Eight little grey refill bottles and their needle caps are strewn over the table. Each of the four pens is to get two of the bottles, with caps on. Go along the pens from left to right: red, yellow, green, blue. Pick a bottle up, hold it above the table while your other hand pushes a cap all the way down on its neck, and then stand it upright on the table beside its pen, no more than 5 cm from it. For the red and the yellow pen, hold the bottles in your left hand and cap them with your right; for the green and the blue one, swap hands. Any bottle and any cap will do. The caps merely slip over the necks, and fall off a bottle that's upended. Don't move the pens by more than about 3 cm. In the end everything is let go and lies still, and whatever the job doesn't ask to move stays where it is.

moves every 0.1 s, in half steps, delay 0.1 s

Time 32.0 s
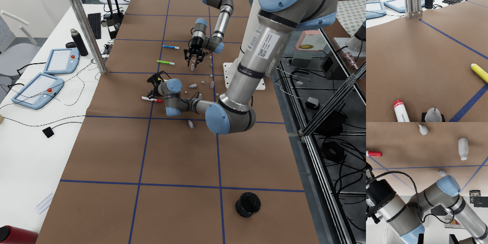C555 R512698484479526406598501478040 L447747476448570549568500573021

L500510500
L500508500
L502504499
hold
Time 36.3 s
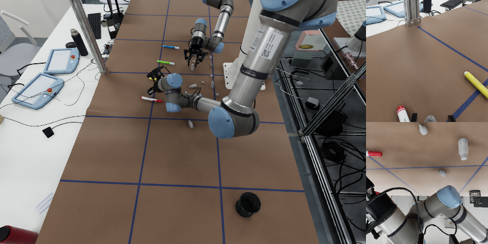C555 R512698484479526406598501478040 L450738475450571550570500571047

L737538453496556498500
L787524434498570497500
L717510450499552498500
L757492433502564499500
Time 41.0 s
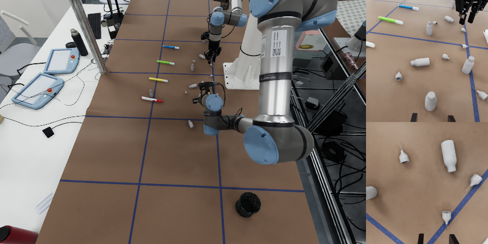C555 R551739543499600496582503557040 L528737455492571570599499512047

R512500523509494499500
R508500511
R505500506
R504500502
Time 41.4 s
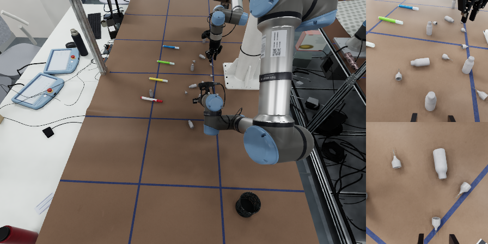C555 R552739547500600500581500559040 L528737455492571570599499512047

hold
hold
hold
hold
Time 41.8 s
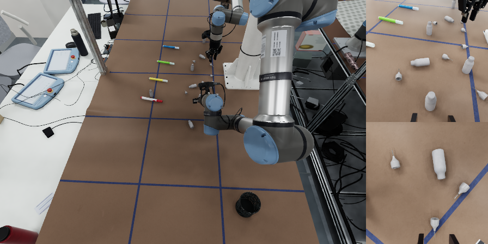C555 R553739547500600501580500560040 L528737455492571570599499512047

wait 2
L497506507
L498514514
L497520520
L496524525
R498508501 L497526527
R498518504 L495528528
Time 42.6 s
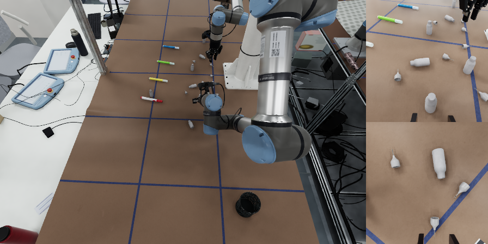C555 R553739547500600501580500560040 L527739457492571570599499512047

R498526504 L495528528
R497534507 L495530528
R497538507 L495530528
R497538507 L495528528
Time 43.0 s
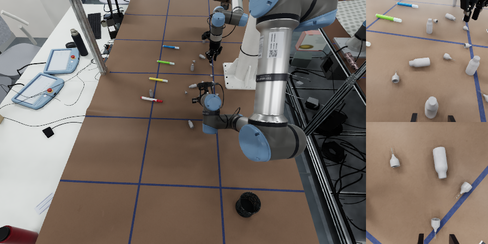C555 R552741547500600500580500560040 L527742461492571570599499512047

R499540506 L495528528
R499540506 L497528530
R499538506 L497526527
R499536506 L496524525
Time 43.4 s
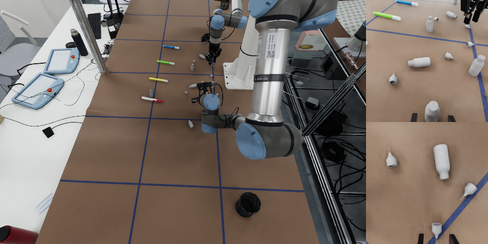C555 R552745548500600500580500560040 L526745464492571570599499512047

R501532504 L498520521
R501528504 L498518518
R501522504 L498514514
R501516504 L498510511
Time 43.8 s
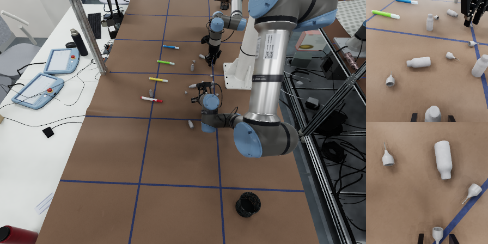C555 R552749548500600500580500560040 L526748466492571570599499512047

R501512504500500500460 L499506508501500502460
R501508504500500500460 L499504506501500502460
R501506504500500500460 L498502504500500500460
R501504502
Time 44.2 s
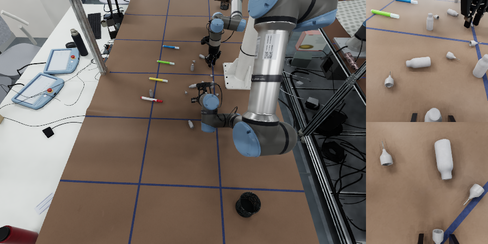C555 R552750548500600500580500560036 L526749467492571570599500512040

R501502502500500500468 L500502503500500500466
R500502500500500500482 L498502501500500500480
R501500502500500500485 L500500500498500501480
R501500502500500500485 L499500498498500501479
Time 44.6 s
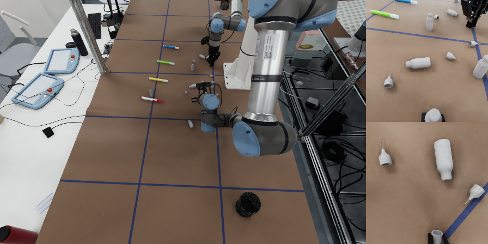C555 R552751548500600500580500560015 L526749468492571570599500512021

R501496502500500500485 L499496498
R501492502 L499494498
R500484500 L500484497
R500476500 L500476497
R499468498 L500468497
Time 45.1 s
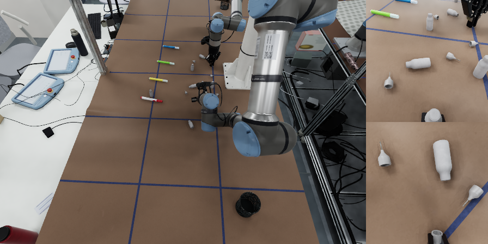C555 R552750548500600500580500560015 L526748468491571570599500512021

R499462498 L500464497
R499460498 L499462498
R499458498 L499462498
R499458498 L499460498
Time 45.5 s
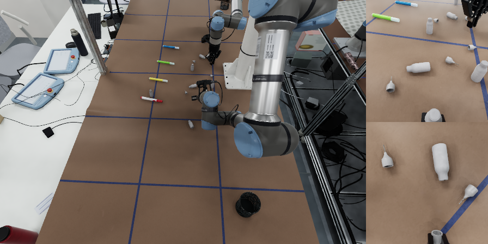C555 R552747548500600500580500560015 L526744468491571570599500512021

R498458497 L500460497
R498466497 L500470497
R498474497 L500478497
R498484497 L500488497
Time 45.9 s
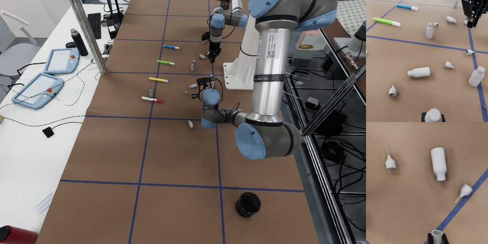C555 R553743549500600500580500560015 L526740468491571570599500512021

R496488498 L500492497
R496492498 L500496497
R496494498 L500496500
R498494497 L500498500
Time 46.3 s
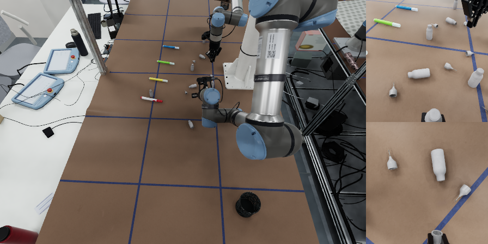C555 R552742549500600500580500560015 L526739468491571570599500512021

R499496498
hold
hold
hold
